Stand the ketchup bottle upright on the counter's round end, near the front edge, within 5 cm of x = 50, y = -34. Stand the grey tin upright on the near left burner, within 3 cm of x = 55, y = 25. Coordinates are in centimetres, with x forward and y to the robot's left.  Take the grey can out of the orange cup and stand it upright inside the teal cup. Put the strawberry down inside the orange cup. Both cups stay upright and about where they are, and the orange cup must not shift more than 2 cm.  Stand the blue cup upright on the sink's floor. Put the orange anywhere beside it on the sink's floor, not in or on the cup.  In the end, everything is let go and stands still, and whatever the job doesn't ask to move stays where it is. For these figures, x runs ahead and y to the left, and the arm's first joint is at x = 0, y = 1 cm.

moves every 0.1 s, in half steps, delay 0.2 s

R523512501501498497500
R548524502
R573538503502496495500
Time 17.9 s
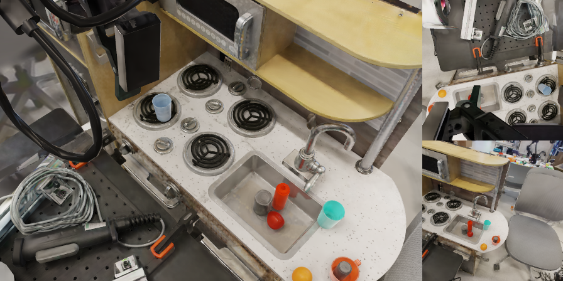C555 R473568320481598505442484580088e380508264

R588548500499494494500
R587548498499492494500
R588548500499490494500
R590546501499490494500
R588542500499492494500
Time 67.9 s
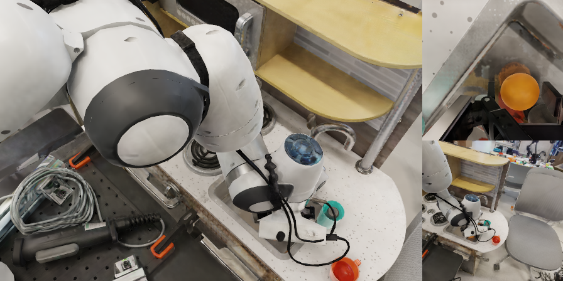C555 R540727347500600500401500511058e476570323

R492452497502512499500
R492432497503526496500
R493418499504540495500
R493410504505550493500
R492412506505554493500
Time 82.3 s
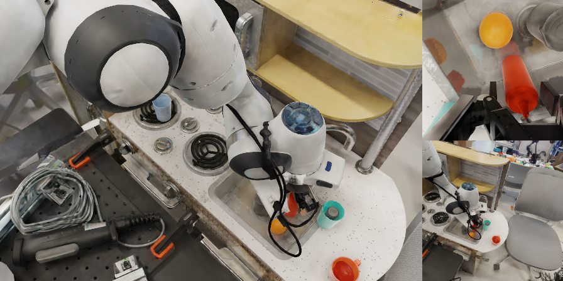C555 R550715358513599506461500592045e468567334

R497498499498500501465
R497498499498500501469
R497498499498500501469
R497498499498500501469
hold
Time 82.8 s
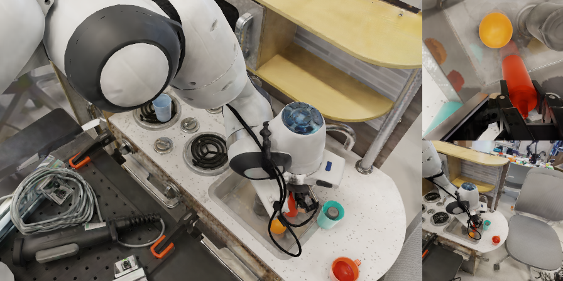C555 R550714358513599506460500592031e468567335

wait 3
R495470494
R491442491500498500490
R484404474500492500490
R478374457501486502490
R470370425501480502490
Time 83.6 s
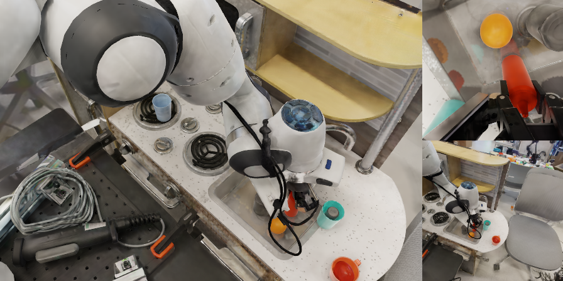C555 R550711358513599505460501592031e467562334

R464376399501476502490
R467402389502476504490
R473426390502476504490
R480442405503476501490
R493456413502476499490
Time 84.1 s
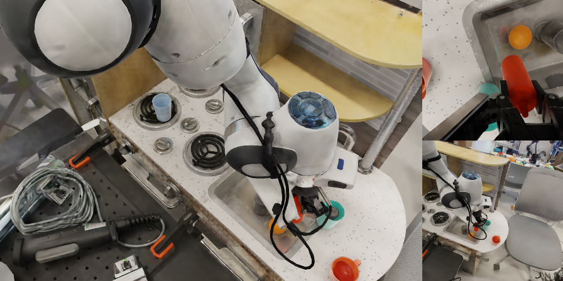C555 R548693341512599505452501588031e465546325

R508466419504474498490
R520470420504474498490
R531484421503474496490
R537494423503474496490
R536502434504476498490
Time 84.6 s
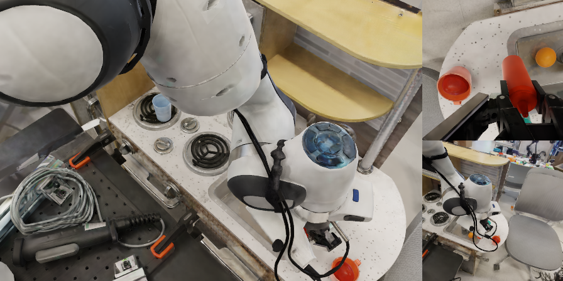C555 R548689324510599506443501582031e467539313

R535516459504478498490
R536526482504482498490
R535536498503484496490
R534540505503486496490
R532538506503488496490
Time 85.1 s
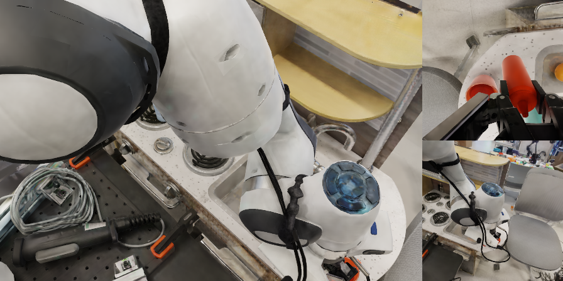C555 R551691313508599507436500576031e471540305

R531534504502490495490
R532528501503492494490
R530524502503494494490
R525516501503494492490
R520510499503494492490
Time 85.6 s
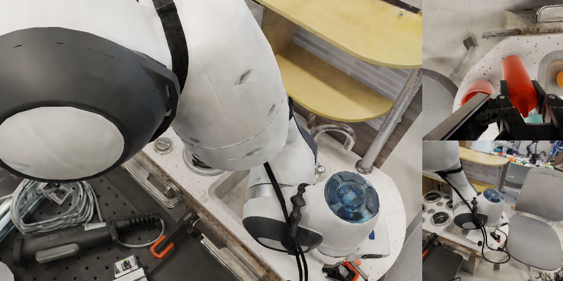C555 R551697314507599508434498575031e473544305

R521506501503494492490
R521502501503494492490
R522502500501494493490
R522500500500494491490
R522500500500494491490
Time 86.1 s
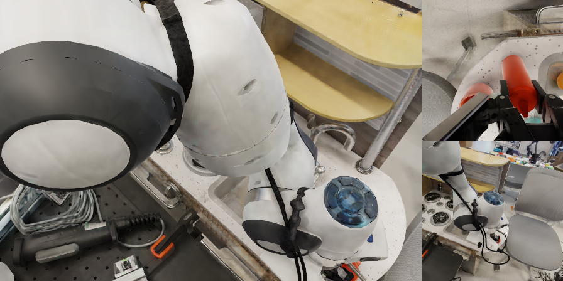C555 R550698314506599509433498575031e474546304

R522500500500494491490
R518502500502496495490
R513504500
R511504499
R509502500
R505502502
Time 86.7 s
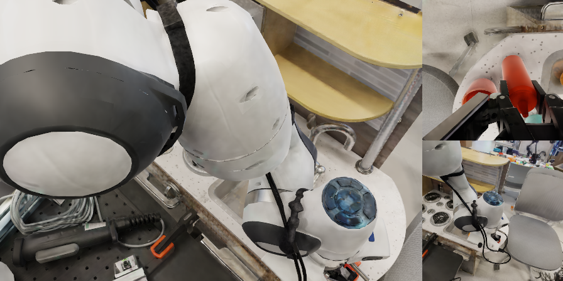C555 R552698314509599509432500573031e475546303

hold
hold
hold
hold
hold
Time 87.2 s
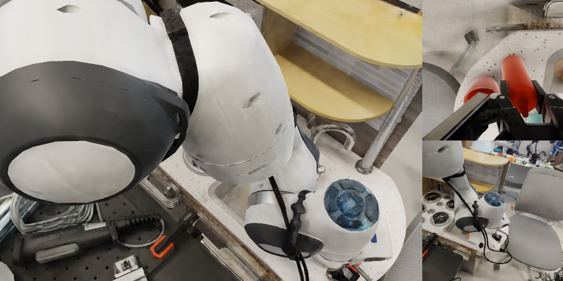C555 R553698314510599509432500573031e475547303

R497498499500500500522
R497498499500500500522
R497498499500500500522
R497498499500500500520
R497498499500500500512
hold
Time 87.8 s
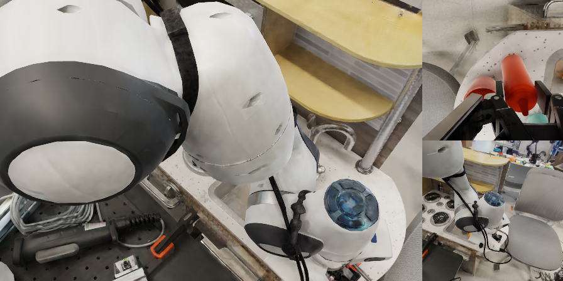C555 R553698314510599509432500573050e475546303

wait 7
R493472499
R488444499
R484406504500496500500
R480376508498492501500
R460382527497484504500
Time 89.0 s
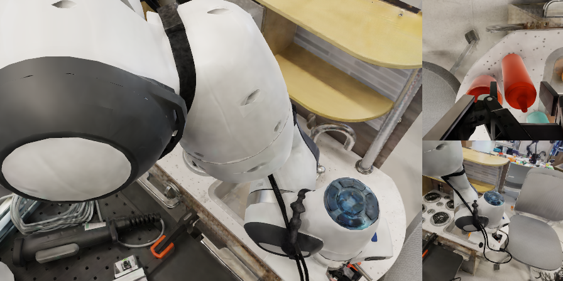C555 R554694314511599510432500573053e473543303

R440400545497478506500
R429426550497478506500
R420450555497478506500
R417464557497476506500
R422472554496478505500
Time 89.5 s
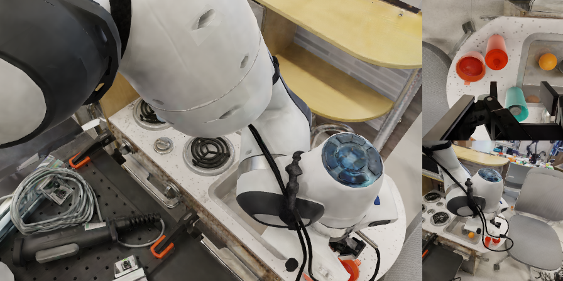C555 R548678322510599510424501565053e464531304

R423474556497476504500
R423474556496476502500
R426476554498478501500
R425478555498478501500
R424480557497476499500
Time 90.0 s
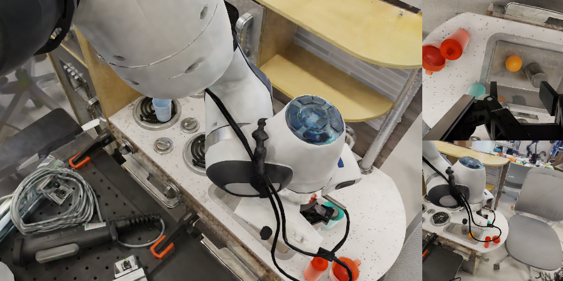C555 R534675333506599510415500553053e458525308

R429480555497476499500
R428482557499476498500
R427484560499476498500
R432484555499478498500
R433486557499478498520
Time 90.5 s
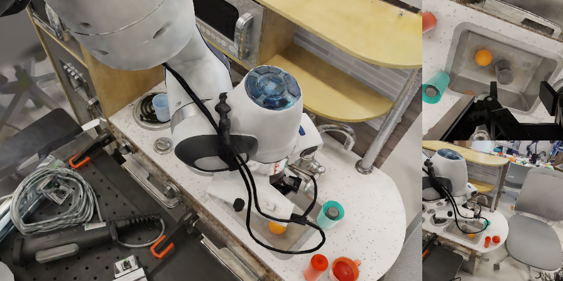C555 R521674345504599511408500539053e453522311

R433486562499476498520
R436486560500478500517
R438486563500478500508
R442488566499478498500
R446488566499478498500
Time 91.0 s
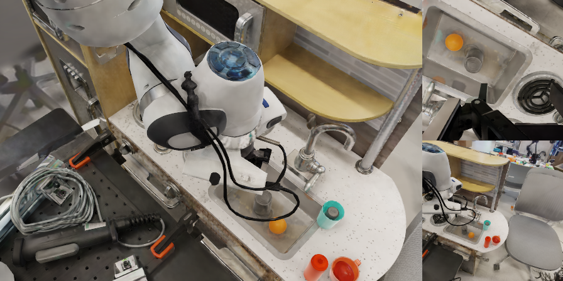C555 R508674357502599511403499525073e448520314

R446490570499478498500
R446490573499478498500
R449490571499480498500
R451490575500482500500
R453492578500482500500
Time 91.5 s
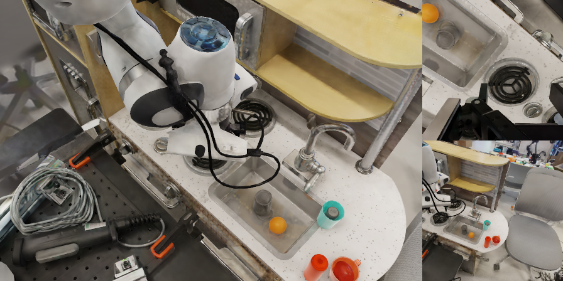C555 R497674370501599511400500508073e445519319

R457492578500484500500
R460494584500484500500
R460498588500484500500
R463504585498484501500
R462510587497484504500
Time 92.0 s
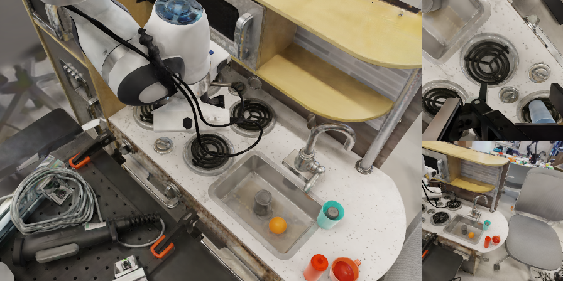C555 R487672384500599513400501494073e441520323

R461516590497482504500
R462518587497484504500
R461522590497484504500
R458524589497484504500
R461524586496484502500
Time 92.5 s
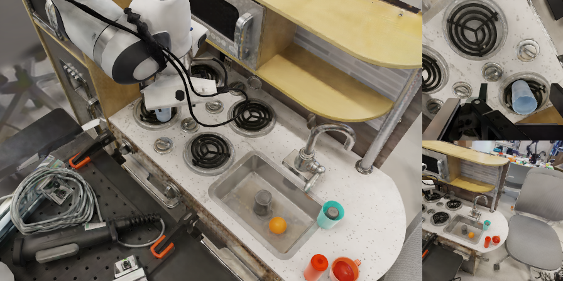C555 R478673399498599514402501479073e439522329

R463530580496484502500
R467532571496486502500
R473532561496490502500
R480530553496492502500
R491524539496496502500
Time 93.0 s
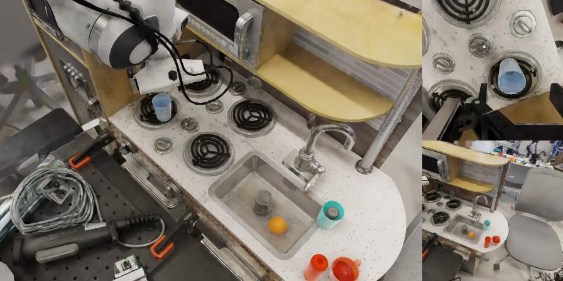C555 R470676411497599514406502467073e439526335

R495526530495498503500
R497526524495498503500
R498526522
R498526522496498502500
R495526521496496502500
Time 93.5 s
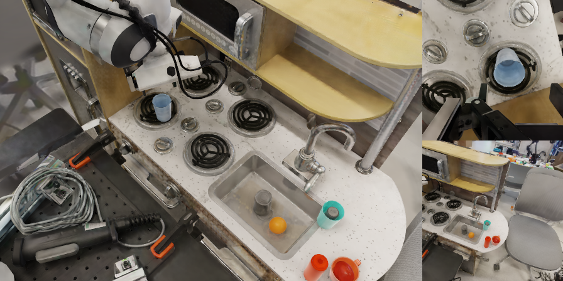C555 R467679415496599514407501463073e439529338

R495526521
R498526522498496501500
R500520518
R504516516
R506512515
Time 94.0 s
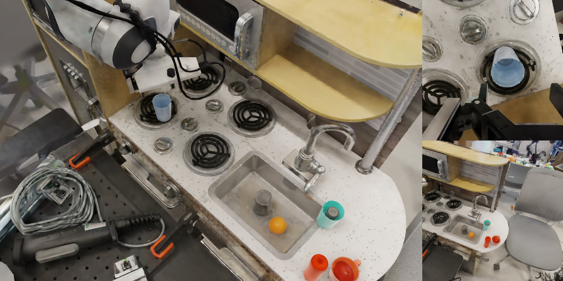C555 R466682417495599513408500461073e440532340

R506510515
R505510513
R505510513
R504510512
R504508507
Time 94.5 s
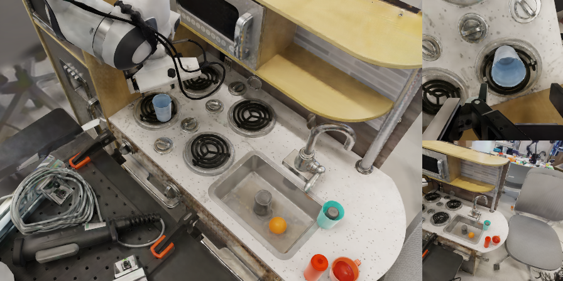C555 R466683418495599514408501461073e441533341

R502504504
hold
R502498495
R502496495
R502496495
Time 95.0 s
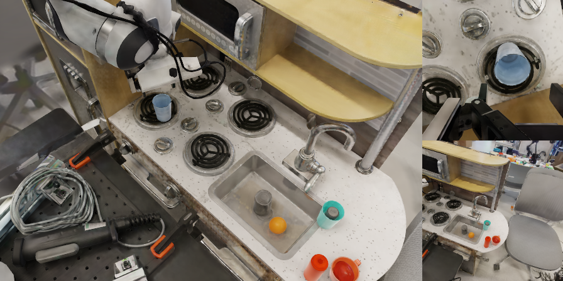C555 R466684419495599513408500460073e441534342

R500496496
R498496496
R499496498
R499496498
R499496498
R505516502
R510534506
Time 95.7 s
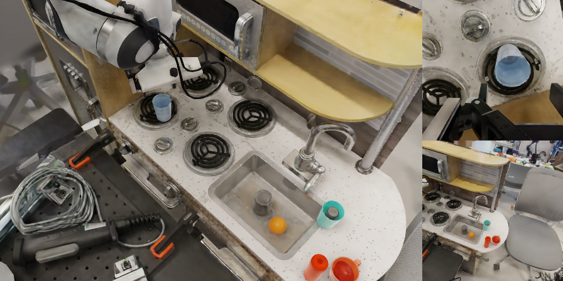C555 R467684419495599513408500460073e441535342

R510536506
R507548510
R506552511
R504552512
R504546512
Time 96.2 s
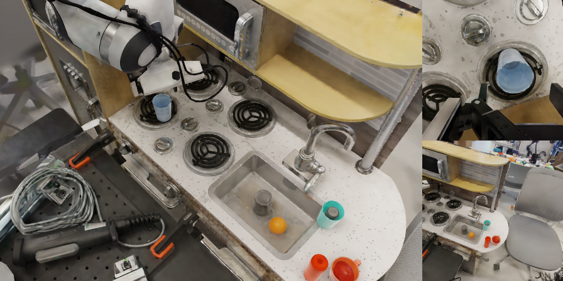C555 R467688418495599511408500461073e442537343

R505540513
R506536515
R506534515
R506530515
R502524508
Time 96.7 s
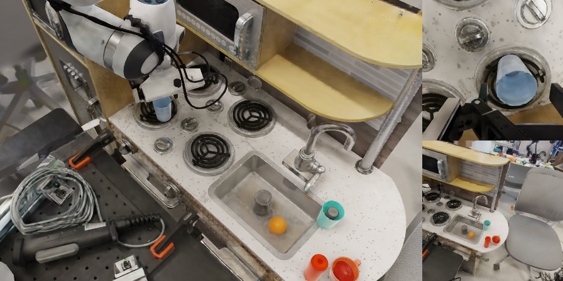C555 R467693418494599510408499461073e443540345

R501520502
R501516502
R501514502
R499512503
R499512503
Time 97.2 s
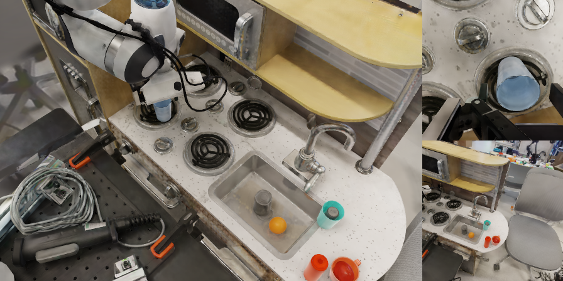C555 R467695418494599511408499461073e444542346

R498510501
R498508501
hold
hold
hold
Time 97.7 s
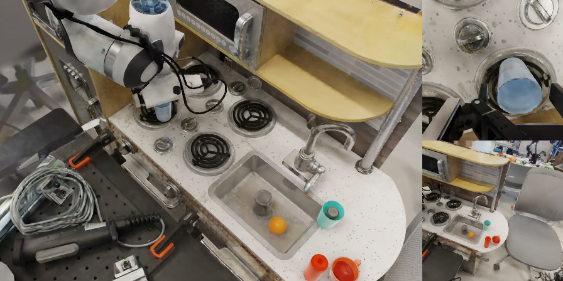C555 R467697418495599513408500461073e444543346

hold
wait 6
R500496500498500501460
R500496500498500501460
R500496500498500501460
R500498500498500501460
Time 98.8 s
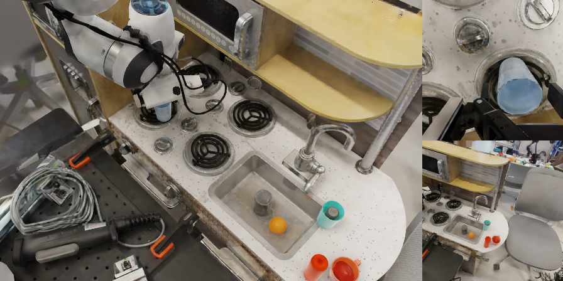C555 R467697418495599513408501461060e444543347

R499498498498500501460
R499498498498500501460
R498498496498500501460
R499498498498500501460
hold
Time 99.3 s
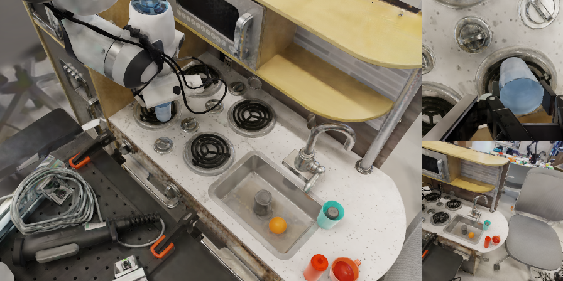C555 R467697419495599513408500461049e444543347

hold
hold
hold
R496476493
R493450486
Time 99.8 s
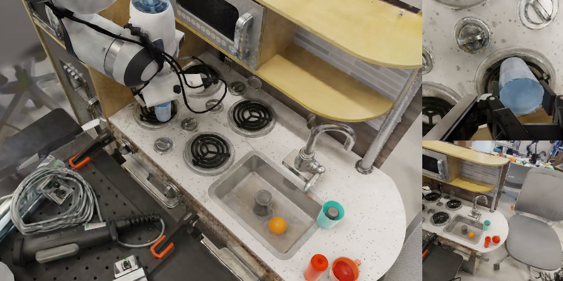C555 R467696418495599512408500461049e444541345

R502436461
R512432435
R517442424
R530458410
R537472406
R538480413
